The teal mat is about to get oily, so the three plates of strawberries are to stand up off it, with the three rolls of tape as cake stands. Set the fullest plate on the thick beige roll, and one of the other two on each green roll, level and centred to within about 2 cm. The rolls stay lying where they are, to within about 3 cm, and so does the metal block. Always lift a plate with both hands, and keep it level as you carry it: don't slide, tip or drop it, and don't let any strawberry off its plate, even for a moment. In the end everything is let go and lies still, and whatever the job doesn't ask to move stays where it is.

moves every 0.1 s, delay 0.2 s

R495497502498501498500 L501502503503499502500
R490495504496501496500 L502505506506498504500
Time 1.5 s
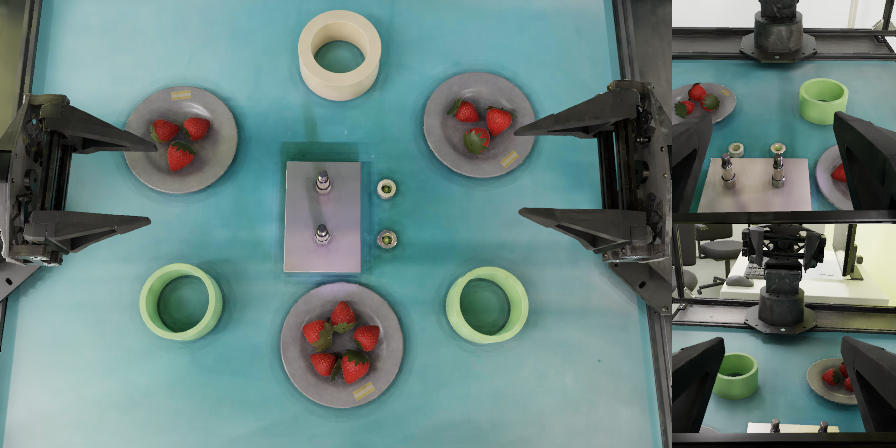C577 R536620289400497500500493600064 L453630291600508499499497400064

R482494506493502493500 L502510511511497508500
R477495509492504490500 L502514516514496511500
R474498511490505488500 L500516520515496513500
R473498512489506487500 L499518520516496514500
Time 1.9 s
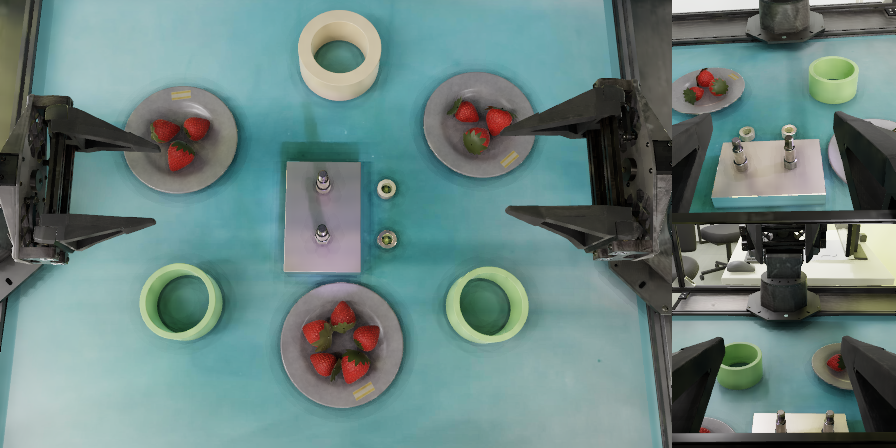C577 R533621290400505501501499600064 L453634293599516501500506400064

R473498513488506487500 L497518520516497514500
R473499514488507488500 L496518520516498514500
R473499515488508488500 L495516521516499515500
R473500515488508488500 L494517521515499515500
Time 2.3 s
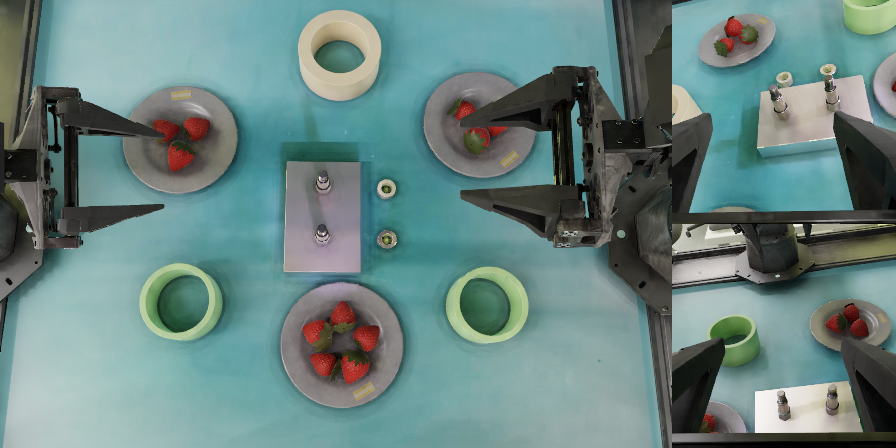C577 R524624294403523506508511599064 L452643299594533508500525403064

R474499516488509489500 L492516521514500515500
R473500516489509489500 L491516521513500515500
R473501516489509490500 L489515520512501516500
R473502517488509490500 L488515518511502516500
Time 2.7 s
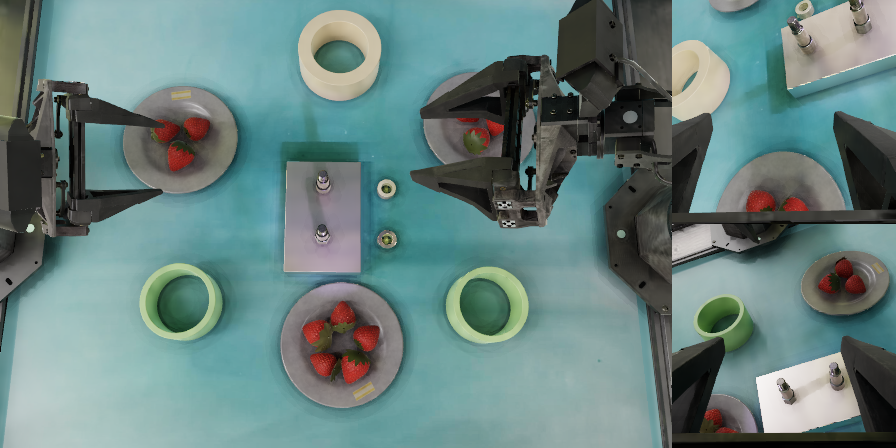C577 R515627298410542510521524595064 L449651305586549515491544410064

R473502517487509490500 L487514517510504516500
R472502516486510490500 L487514516510505516500
R471503515486510491493 L486512515509505516493
R472502514487509492493 L487510512508506515493
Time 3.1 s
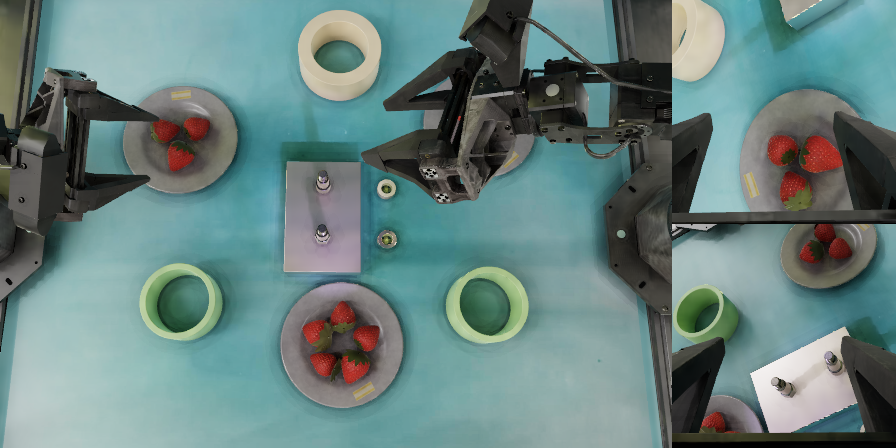C577 R506633303419558512536533587064 L444658310574564519474553419064

R480498510491506495500 L492504509505504509500
R483495509492505497493 L493503507504504507493
R484495508493505498493 L495501507503504506494
R485494508493505499500 L495501506503504506500
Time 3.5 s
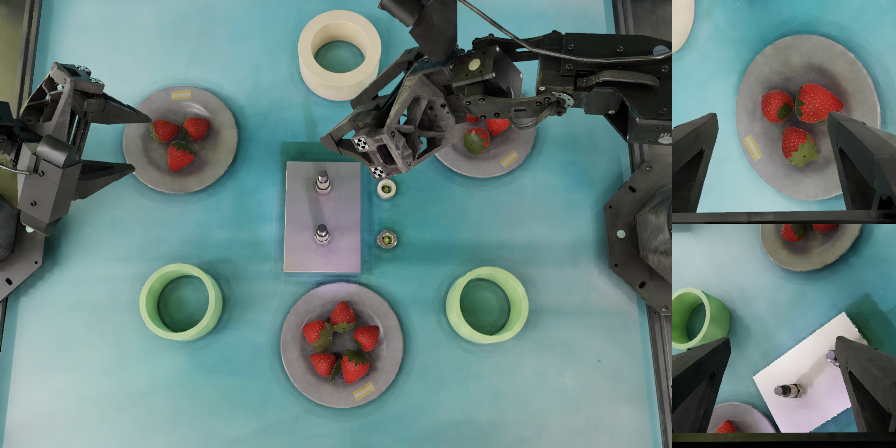C577 R498638307429569510549539578056 L439663313564575519458555427057

R487492507494504500500 L496501506502503505500
R489491506496503500500 L497499505502502503500
R490490505497503501500 L498498505501502502500
R491489505497503502500 L499497504501502502500
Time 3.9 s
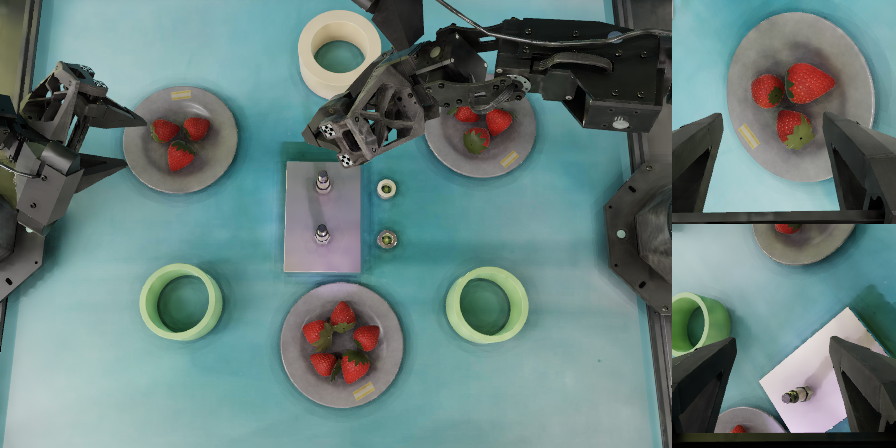C577 R493641309433574507555543572051 L437666314559579518449553432053

R491488505497503502500 L499497504501501501500
R492489505497502501500 L499497503501501501500
R493488506498502502500 L499497504501501501500
R495486504499502503500 L500497504
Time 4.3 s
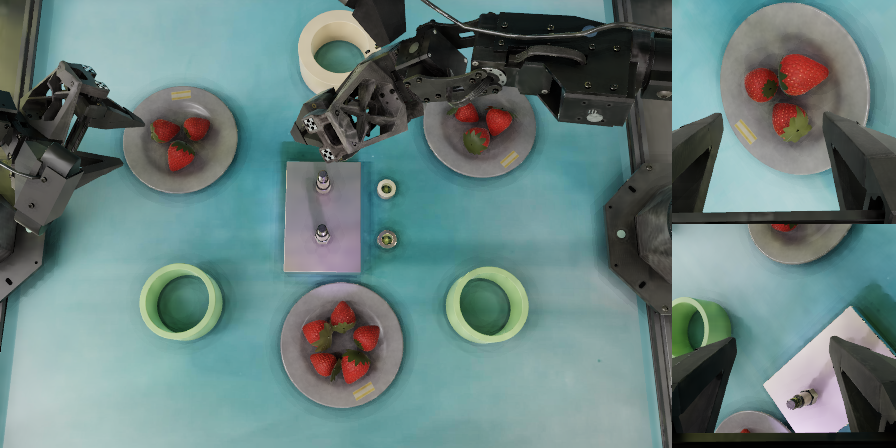C577 R491643310436576506558544569051 L436667315556581517445552435053

R497484503500501504500 L502496503
R498483503500501504500 L502495502
R498483503501500504500 L502495503
R498483503501500504500 L502495503
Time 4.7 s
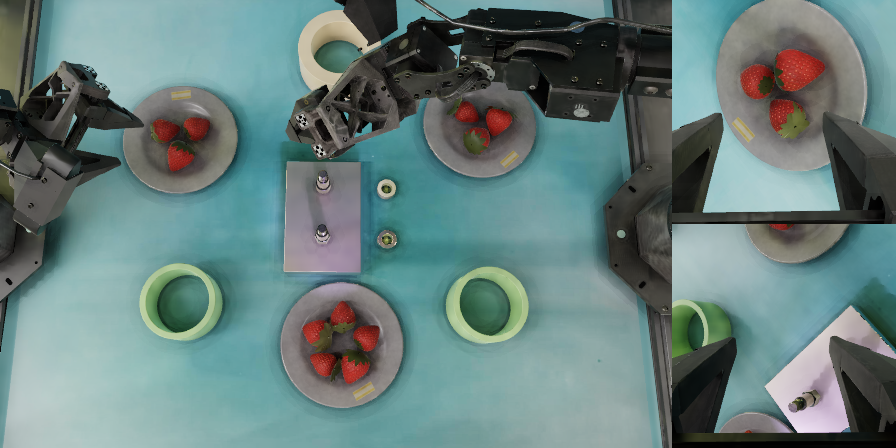C577 R490644310437577505559545567051 L435667315555582517443552436053

R498483503501500504500 L502495503
R498483502501500504500 L502495503
R498484502501500504500 L502495502
R498483503501500504500 L502495502
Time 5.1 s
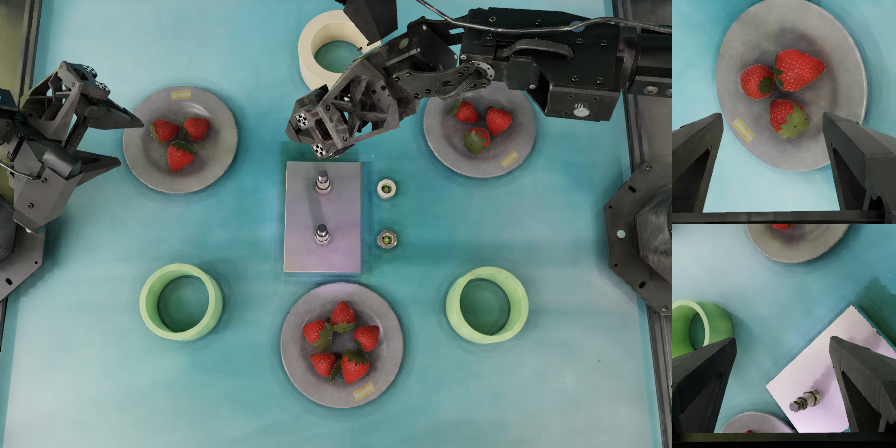C577 R490644310437577505560545567051 L435667315555582517442552437053

R498484503501500504500 L502494503
R498483503501500504500 L502495503
R498483503501500504500 L502495502
R498484502501500503500 L502494502
R493488506500502502493 L500496504501500500493
R488492509497503501493 L498497505501502502493
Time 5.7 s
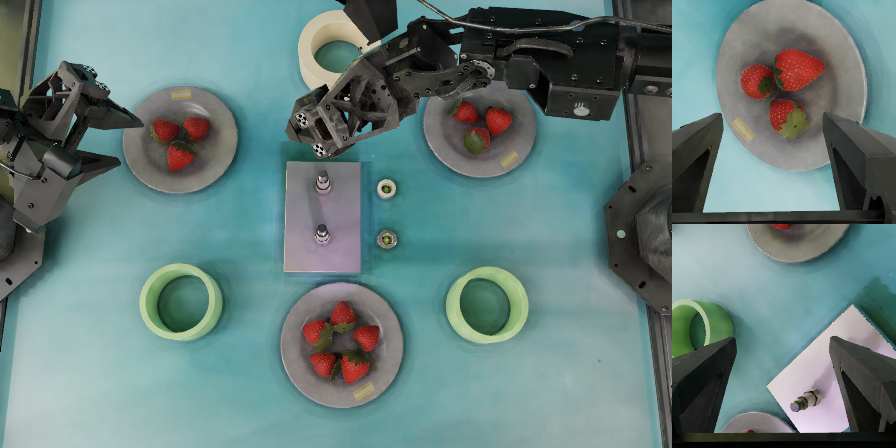C577 R490644310437577504560545566051 L435667315555582517442552437053

R480498511493505499489 L494500506503507505489
R474502514489507497492 L492502506503510508492
R470505515487509497489 L491502506503512508489
R469507516486509497492 L491502506503513507492
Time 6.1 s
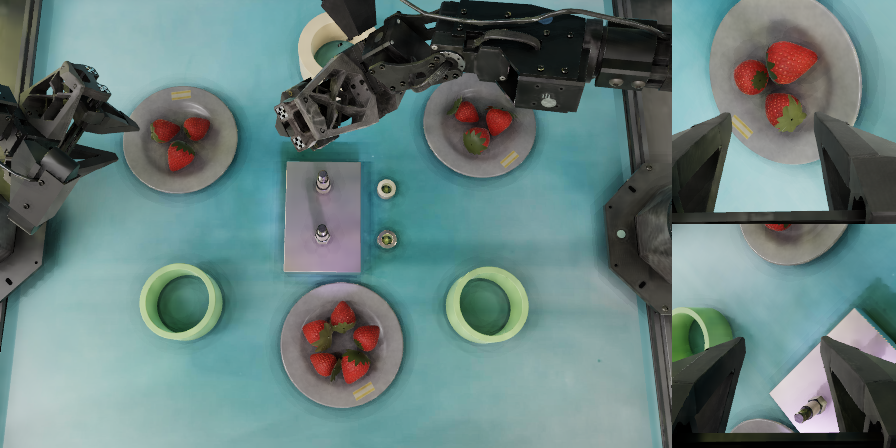C577 R485648312440580502564546561039 L433668315552584515435550443041

R477498513491507500500 L494500505502508504500
R479499514492507500494 L496499505502508503495
R475501515491508500495 L496499506503511504495
R477501515491507501500 L496500507502509503500
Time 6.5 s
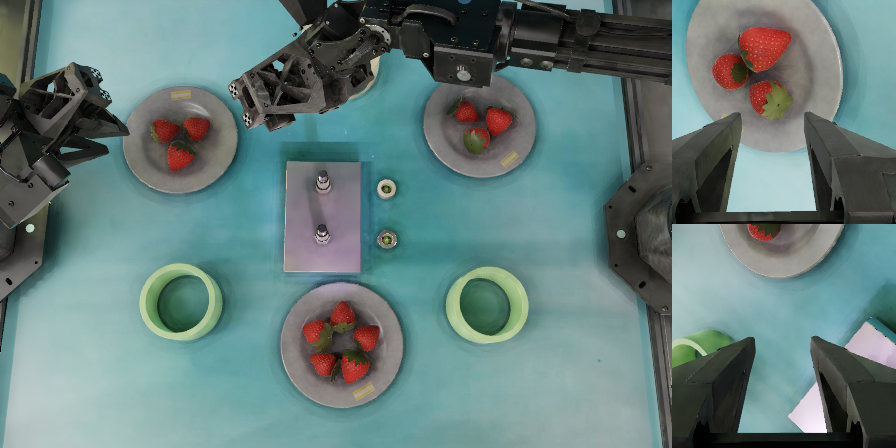C577 R476656316447584495573549547029 L430670316546588510422546456031

R479503518492508501500 L496501508502508503500
R478505521493509501500 L496502509503508502500
R479505520493509502500 L496502509503508502500
R482504518495508502500 L495506508502506502500
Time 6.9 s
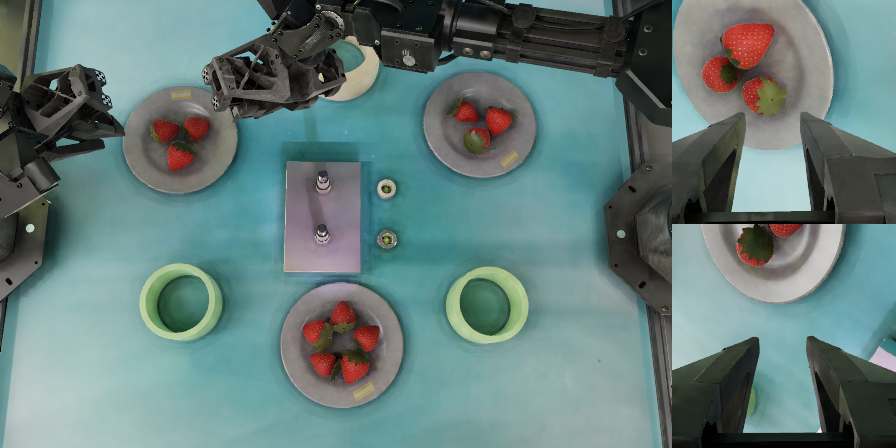C577 R468666322450586490580550532025 L428672318542590507414543472028

R485500516497507503500 L496509506502504501500
R487497514498505504500 L496510504501503501500
R489494512499504504500 L495510502
R489489511500504505500 L495509501500501501500
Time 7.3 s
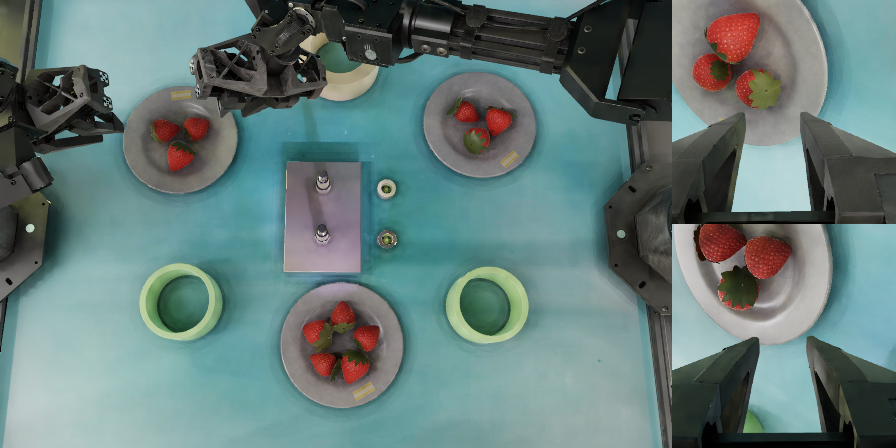C577 R464674326452587489584549523025 L427674320541591507411542480028

R492486508500503505500 L497508501
R494485506501502505500 L498508500
R495485505501501504500 L498507499
R496485504501501504500 L498507499
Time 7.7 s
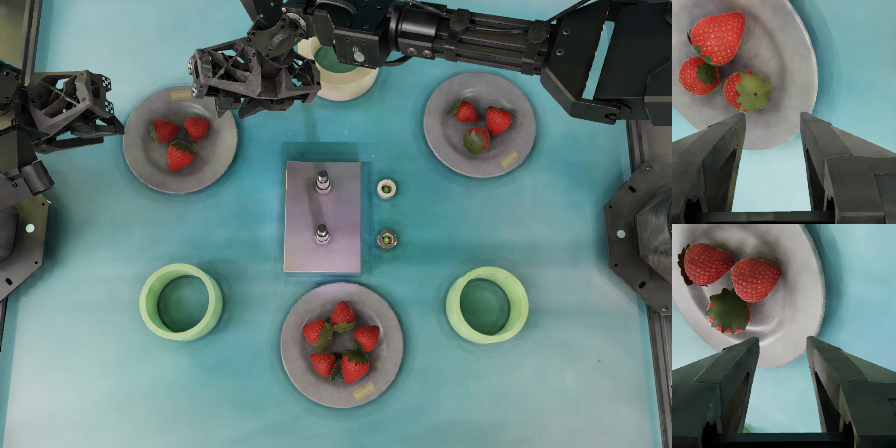C577 R463679328452587489585550519025 L426677321540591507410541483028

R497487504501501504500 L498507500
R497486504501501504500 L498507500
R498485504501501504500 L499504500
R499484503501500503500 L498503499
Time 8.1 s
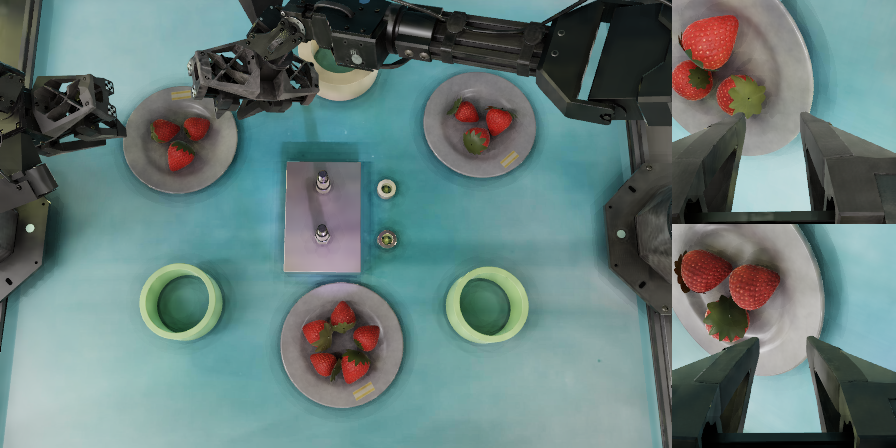C577 R462681328451587489585550519025 L426679321540591507410541483028

R499483504501500503500 L498501499
R499482504501500503500
R499481504501500503500 L498501499
R498480503501500504500 L498501499
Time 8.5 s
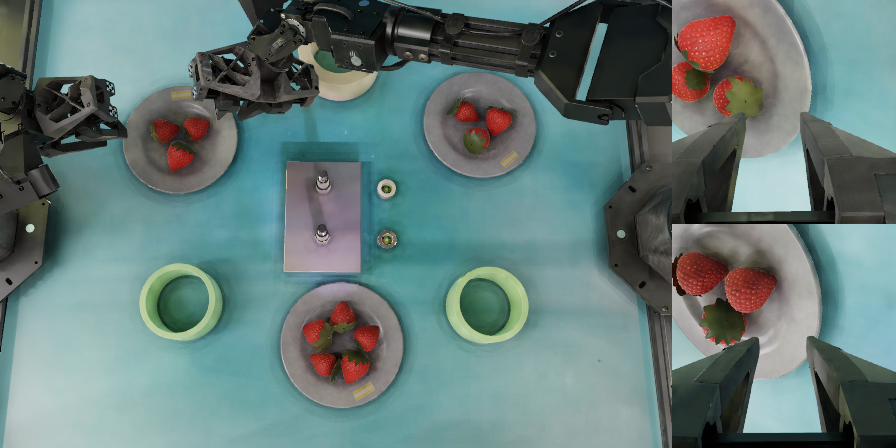C577 R462682328451587489585550518025 L426680321540591507410541483028

R498480503501500504500
R498480503501500504500
R499481503501500503500 L498501499
R499480504501500503500
R499480504502500503500
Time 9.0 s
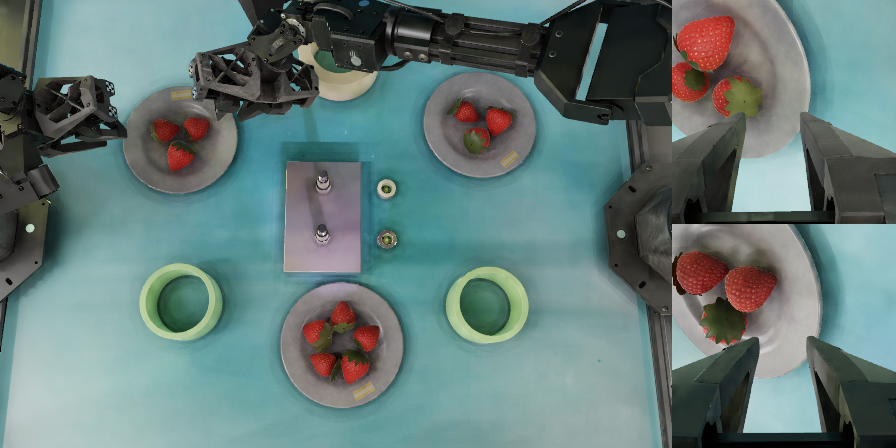C577 R462682328451587489585550518025 L426680321540591507411541482028

R498480504502500504500
R498480504501500504500
R500500500500500500500 L500500500
hold
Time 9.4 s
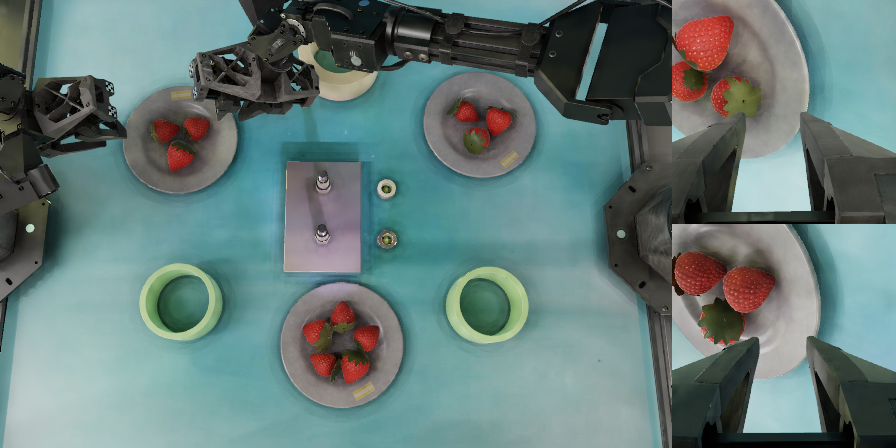C577 R462682328451587489585550518025 L426680321540591506411541482028

R499493500
R498484501501500503500
R497482501501500503500
R497481502501500503500
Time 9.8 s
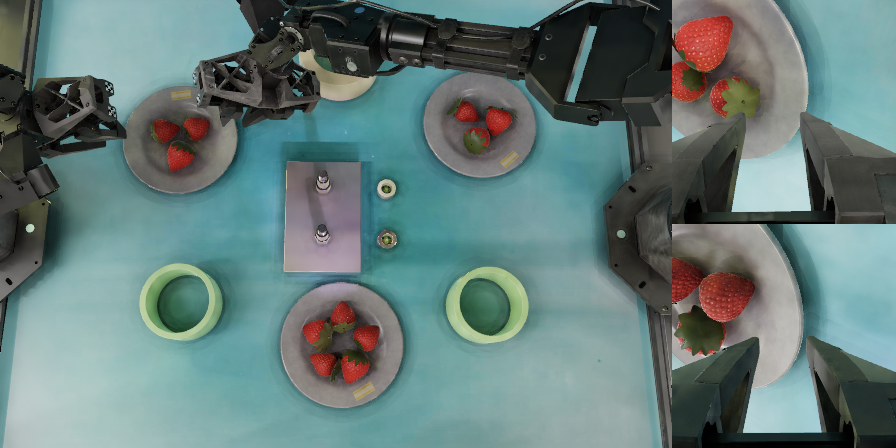C577 R463686328454588488586548518025 L426680321540591506411541482028

R497481500501500503500
R497480501501500504500
R497480501501500504500
R496479501501500504500
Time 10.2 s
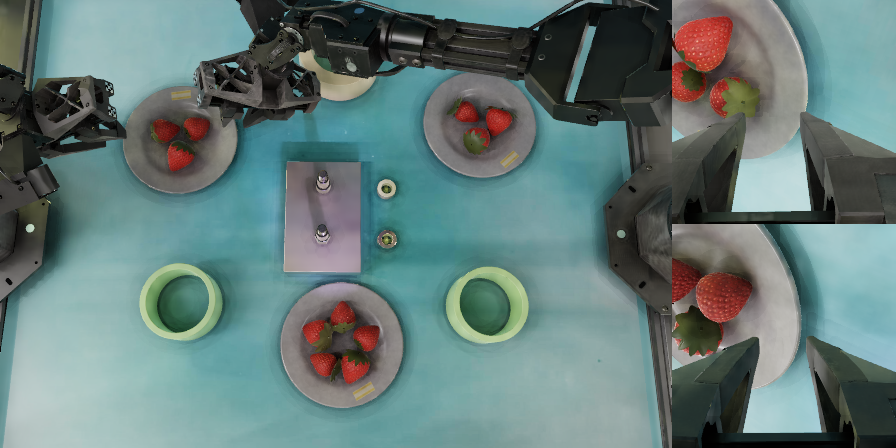C577 R463687328454588488586547517025 L426680321540591506411541481028

R497480501501500503500
R497480501501500503500
R497480501501500504500
R496479501502500504500
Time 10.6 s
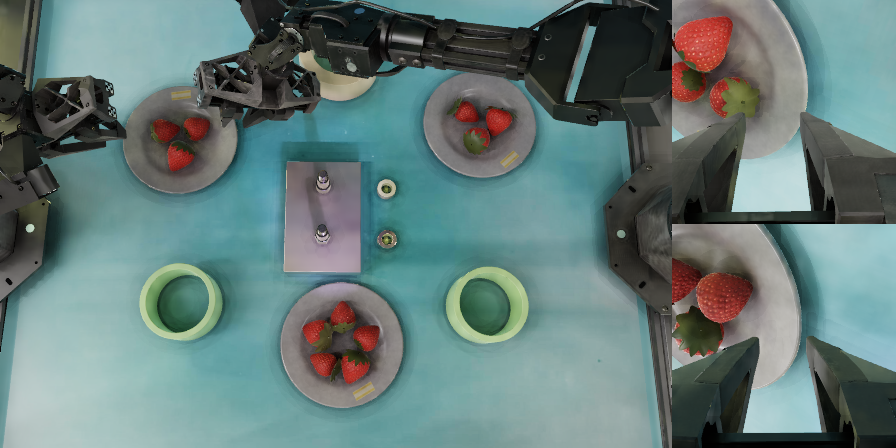C577 R463687328454588488586547517025 L426680321540591506411541481028

R496479501501500504500
R497479500501500503500
R497479501501500504500
R497480501501500503500
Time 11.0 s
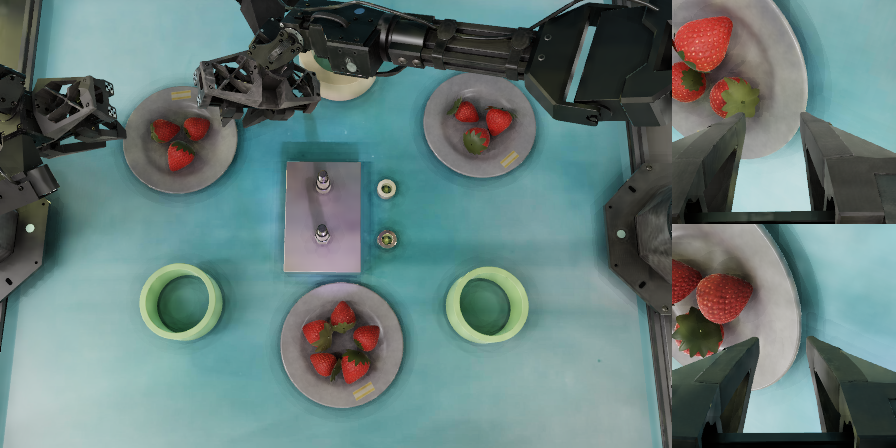C577 R463687328454588488586548517025 L426680321540591506411541481028

R496479501501500504500
R497480501501500504500
R496479501501500504500
R497479501501500504500
R497480501502499503500
R497480501502499503500
R497479502501500504500
R496479501501500504500
R496479501501500504500
R496479501502499504500
R497479501501500504500
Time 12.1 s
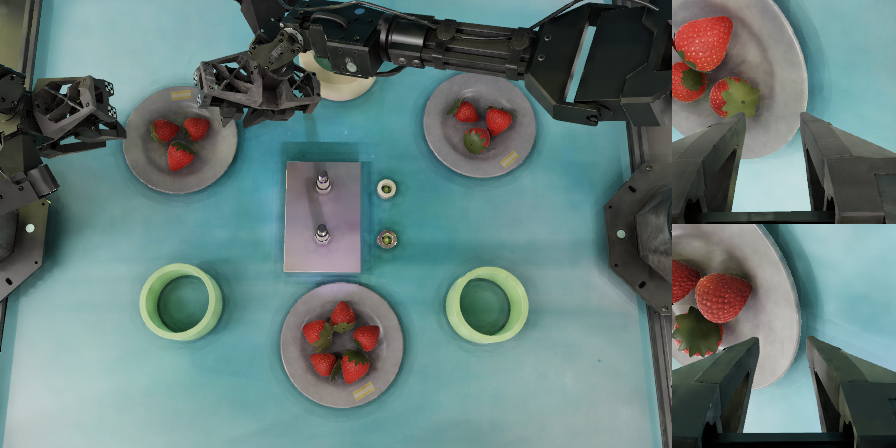C577 R463687328454588488586548517025 L426680321540591506411541481028

R497479501501500504500
R497479501501500504500
R497479501502499503500
R497479501502499503500
R497480501501499503500
R496480502501500504500
R496479501502500504500
R495479502502500504500
R496479502501500504500
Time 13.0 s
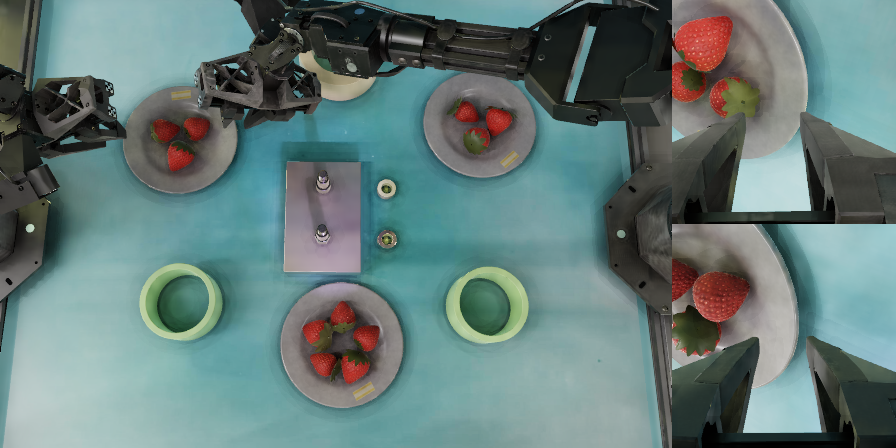C577 R463687328454588488586547517025 L426680321540591506411541481028

R497480502501500504500
R496479501501500504500
R497480501502499503500
R497480501502499503500
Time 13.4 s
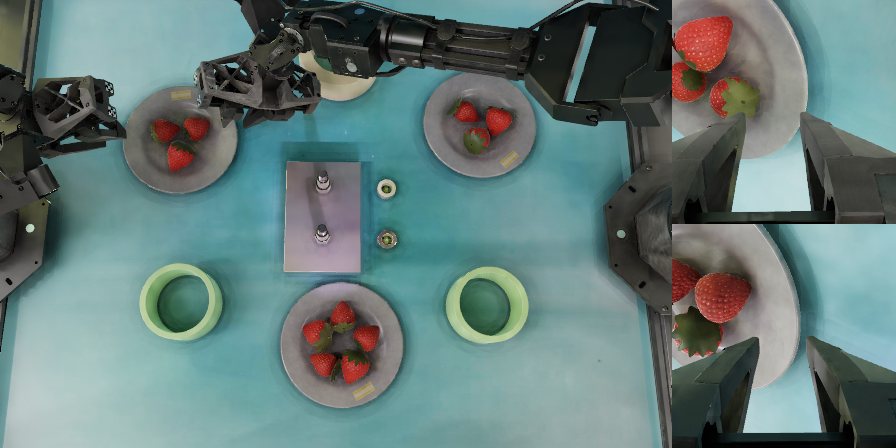C577 R463687328454588488586548517025 L426680321540591506411541481028

R496487501502499505500 L498512500499500501500
R494492502502499506500 L497525500
R495491501502500505500 L497521500
R495491500502500504500 L498518502
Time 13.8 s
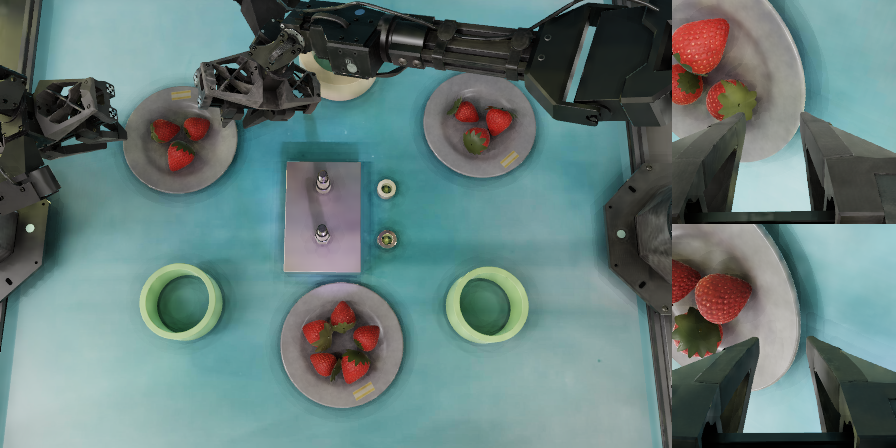C577 R463687328453587488586548518025 L426682320540591506410541482028

R496492499502499504500 L500519503
R493495500501500504500 L501519503
R490497500501500504500 L502516502
R488496498501499503500 L505509503
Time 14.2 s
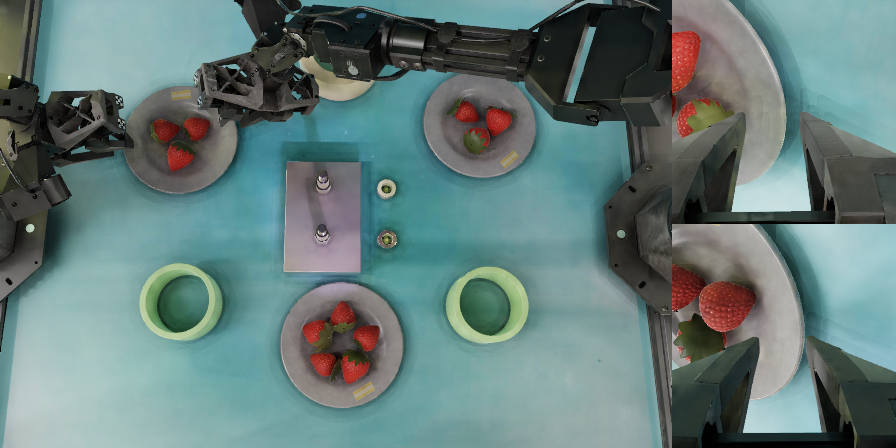C577 R462688329450586490584551518025 L425689321540592505410540482028

R485491497502499504500 L508505503
R485487497502499504500 L509501503
R488486497501499503500 L509499505502501499500
R490485499501499503500 L508498504
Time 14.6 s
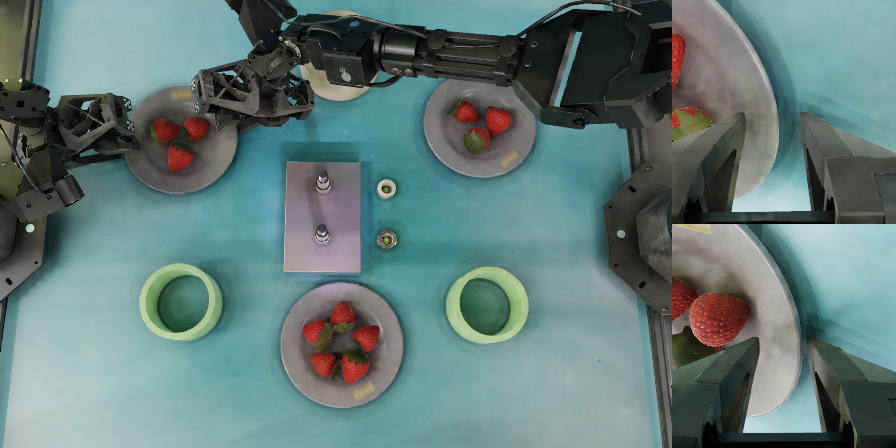C577 R460692328450586490584551518025 L426693321539592505410539480028

R492484499501500504500 L506498503
R494486499501500503475 L503500502501502499473
R496488499501500503475 L500502500500501500472
R495489495500500504488 L501501500500500499486
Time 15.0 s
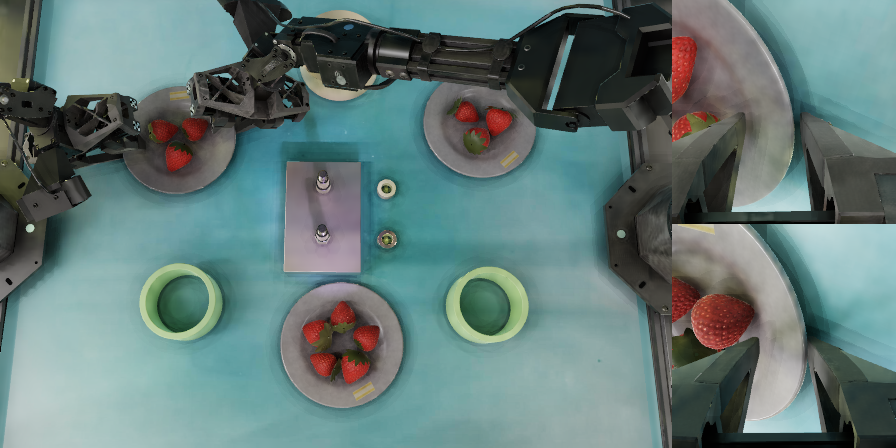C577 R459693328450586490584551518019 L428694321539592506410539480021

R494490493500499504491 L500503498500501500487
R495489493500500503491 L500503498500501500487
R495490493500500503491 L500502499500501500487
R494489493500500503491 L500502499
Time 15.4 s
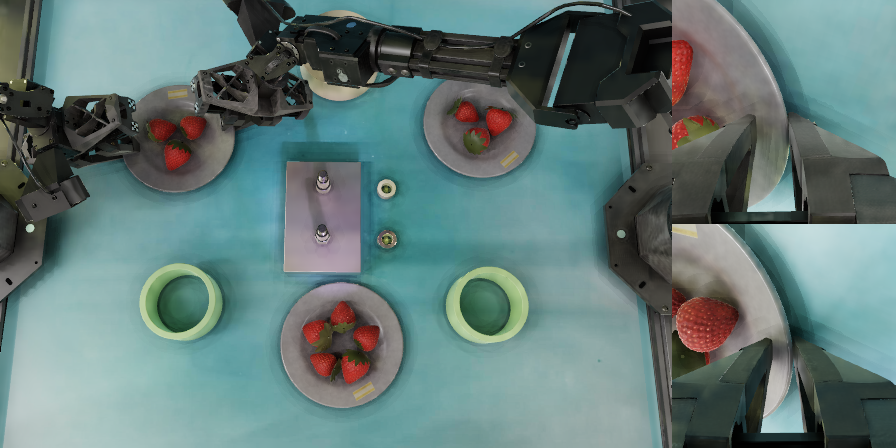C577 R460694329450586490584551518009 L427694322540592506410540480014

R494489493 L499503498
R494489493 L500502498
R494489493 L500502498
R494489493 L500502498
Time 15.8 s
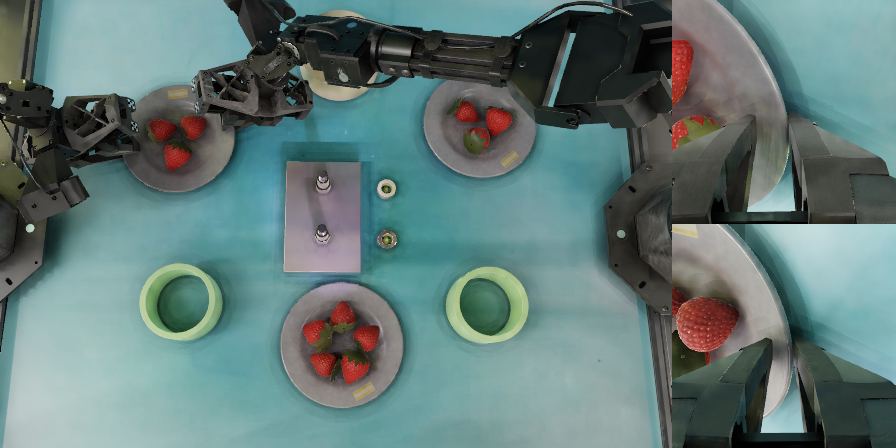C577 R460694329450586490584551518009 L427694322540591506411540480014

R494489493 L500502498
R494489493 L500502498
R494489493 L500502498
R494489493 L499502498
R494489494 L499502498
R494489493 L499502498
R493479497501499503491 L500498498501502500490
R493469501501500504491 L500493498
R493457500501499504491 L501482498
R492444500501500506491 L502470500502501499490
R494430493502500506491 L504457495503502499490
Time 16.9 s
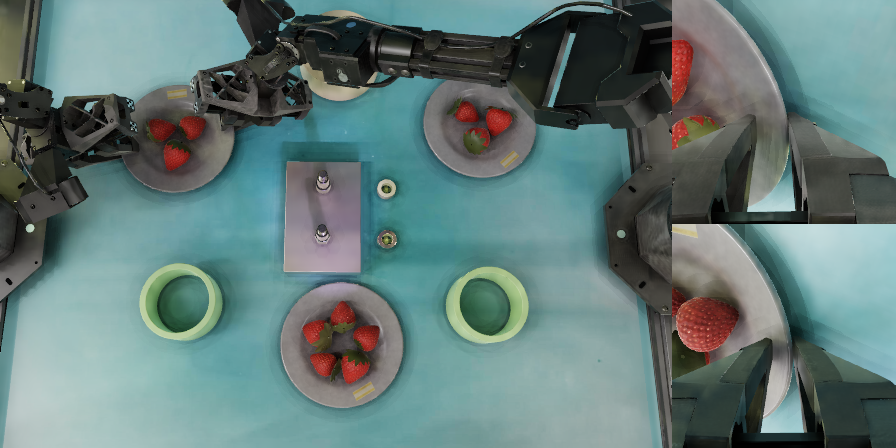C577 R459693329450586489584551518009 L427693321540592506411540480014

R496423486502500506491 L505449489503502499490
R498430477501501505491 L506455479502503499490
R499439470501501505491 L506463473502504500490
R500448469501501505491 L507470473502504500490
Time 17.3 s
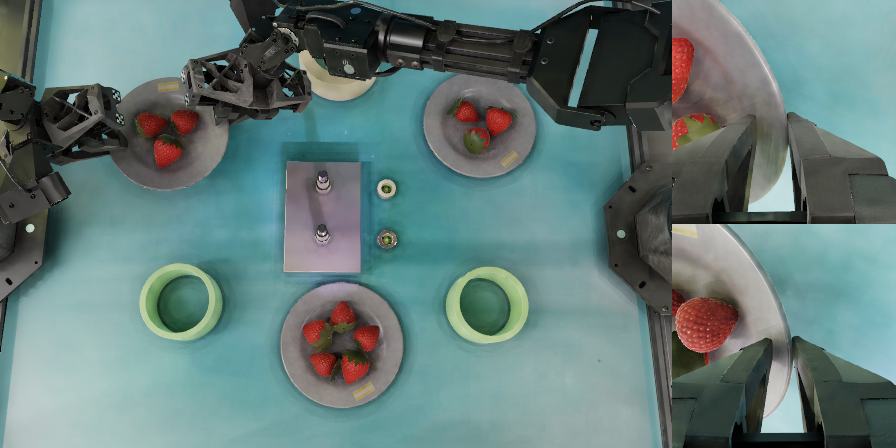C577 R460680325451586489584550519009 L427680318540591506411540478014

R501454466501501505491 L507476470502505499490
R501459462501501505491 L507481466503505499490
R501463463501501505491 L507484467503505499490
R502467461500501505491 L507489466503505499490
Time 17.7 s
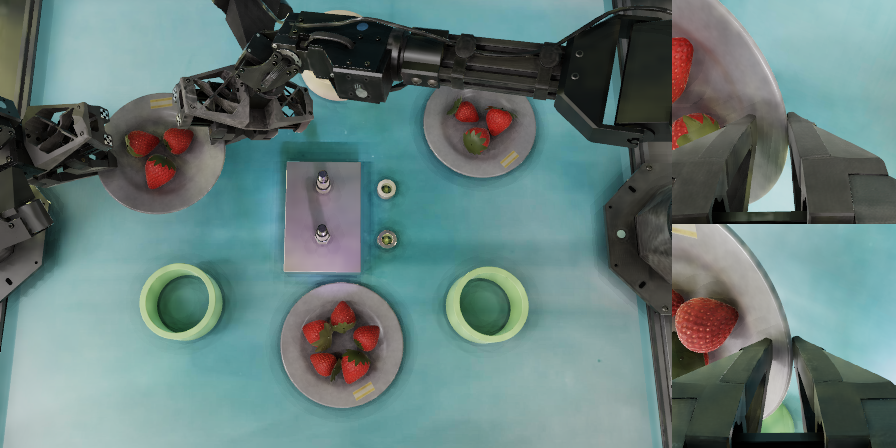C577 R461672314451587490585550518009 L428672307539592506411540479014

R502471461500501505491 L507492466503505499490
R502472464500502505491 L507494468502505500490
R502474462500502505491 L507495467503505500490
R502476461501501505491 L507496465503504500490
